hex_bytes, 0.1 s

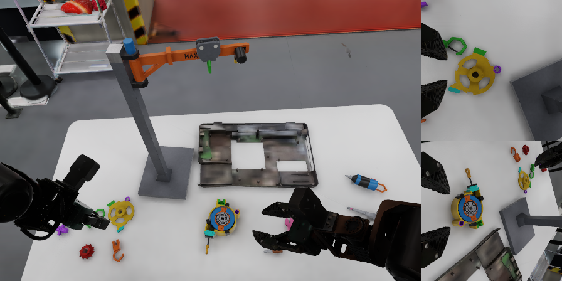R 85 720 241, -64 67 37, 51 1 86, 51. L -348 779 279, 10 97 21, 87 1 -49, 31. Camera 845, -4 82 56, 100 5 0

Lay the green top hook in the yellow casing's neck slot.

8008008008008008007827E57B68097DA7F0824AA0
